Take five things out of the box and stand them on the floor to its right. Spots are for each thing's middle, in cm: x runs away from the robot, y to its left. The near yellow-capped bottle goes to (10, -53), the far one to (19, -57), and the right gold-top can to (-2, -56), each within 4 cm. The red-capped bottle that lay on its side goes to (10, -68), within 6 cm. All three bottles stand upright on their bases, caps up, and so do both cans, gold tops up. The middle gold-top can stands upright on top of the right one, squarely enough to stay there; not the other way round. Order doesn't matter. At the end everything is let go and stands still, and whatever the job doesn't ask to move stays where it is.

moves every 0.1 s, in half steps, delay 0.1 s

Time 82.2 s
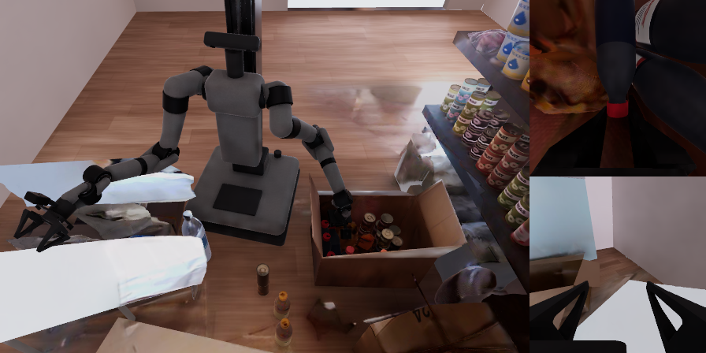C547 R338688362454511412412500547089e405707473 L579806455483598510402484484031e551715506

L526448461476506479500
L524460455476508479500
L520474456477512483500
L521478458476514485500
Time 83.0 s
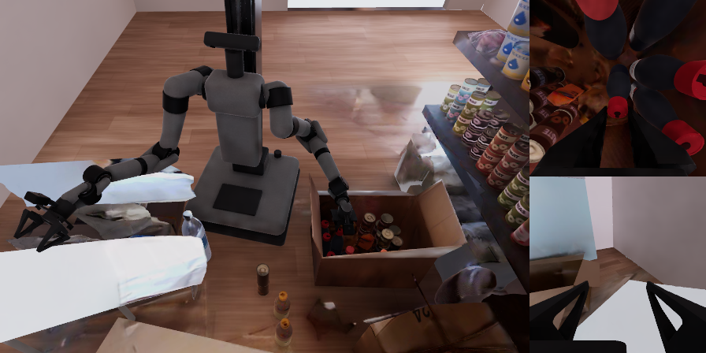C547 R338688362454511412412500547089e405707473 L583797439498597477400498504031e545716517

L510500481479512497500e470512513
L508500482479510499500e467514508
L507504486480508503500
L505506486482508502500
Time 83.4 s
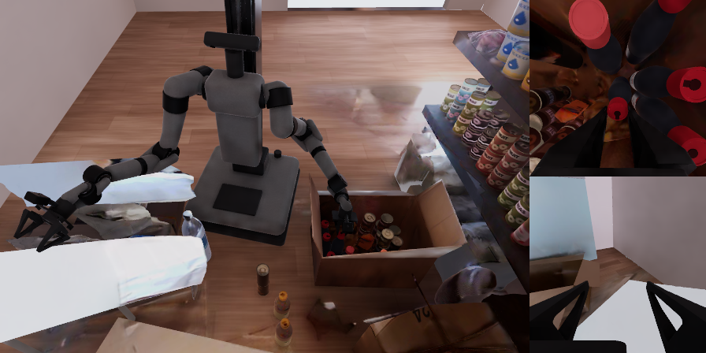C547 R338688362454511412412500547089e405707473 L583797434496592462401501514031e540717519

L505506488483508504500
L505504488483508506500e478512493
L506506492485506508500e475516490
L504508493485504506500
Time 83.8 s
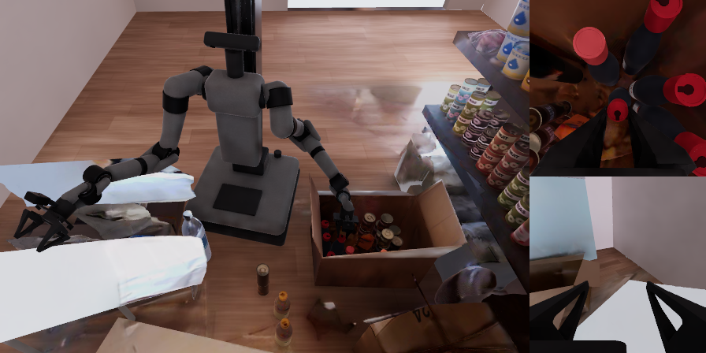C547 R338688362454511412412500547089e405707473 L584797431489586451402500520031e538718519

L504508493487504505500
L505506497489504507500
L507506502495502505500e487510489
L508504506e487508491
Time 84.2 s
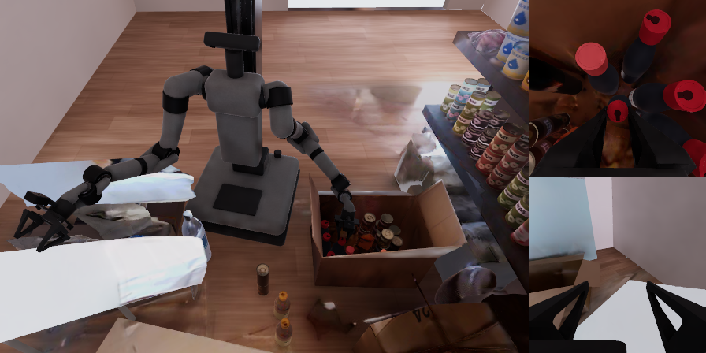C547 R338688362454511412412500547089e405707473 L583797429484581444403498525031e536719517

L506506507
L506504507
L508504506
L508504506
L506504507
L504504507
